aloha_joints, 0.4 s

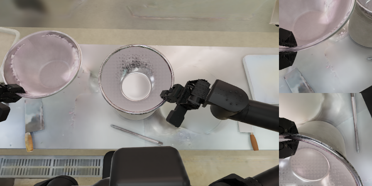R joints 75 -113 -72 -138 5 11 58, 379 -113 288, 24 30 -92, 44 82 38, 3. L joints 59 70 82 -112 4 -24 -86, 353 470 398, 37 -16 -92, -81 44 -40, 4. Camera 130 21 1055, 33 -2 -94, 1 -100 3
[1.038, 1.220, 1.438, -1.963, 0.077, -0.423, -1.503, 0.04, 1.307, -1.977, -1.251, -2.407, 0.096, 0.193, 1.014, 0.03]

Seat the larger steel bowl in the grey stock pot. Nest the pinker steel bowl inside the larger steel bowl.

[1.038, 1.220, 1.438, -1.963, 0.077, -0.423, -1.503, 0.00, 1.325, -1.983, -1.235, -2.408, 0.116, 0.208, 1.003, 0.35]
